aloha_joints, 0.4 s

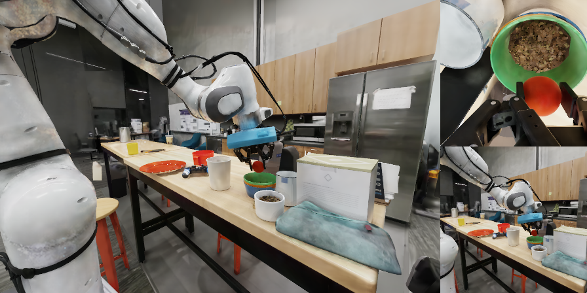R joints -10 -17 -18 -141 4 148 -47, 480 -238 101, 38 -7 -92, -24 96 -17, 44. Camera -87 -420 269, 85 51 -15, 51 -86 -4
[-0.177, -0.298, -0.313, -2.466, 0.076, 2.575, -0.828, 0.49]

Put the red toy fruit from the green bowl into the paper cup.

[-0.180, -0.310, -0.310, -2.480, 0.076, 2.577, -0.826, 0.04]
